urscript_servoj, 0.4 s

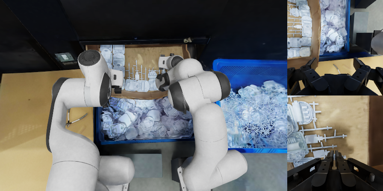R joints 19 45 -10 -117 1 190 -117, 672 -116 439, 49 0 -87, 87 -9 49, 4. L joints 1 -41 0 -153 -1 111 45, 327 220 756, -1 -1 -100, -100 -1 1, 85. Camera 3 51 1622, 35 1 -94, 0 -100 -1
servoj([0.3346, 0.7797, -0.1696, -2.0462, 0.0257, 3.3126, -2.0467]) # right
rq_move(242) # right
servoj([0.0103, -0.7203, -0.0068, -2.6722, -0.0141, 1.9460, 0.7905]) # left
rq_move(0) # left

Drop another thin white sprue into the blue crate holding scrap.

servoj([0.3299, 0.7869, -0.1676, -2.0397, 0.0123, 3.3126, -2.0415]) # right
rq_move(254) # right
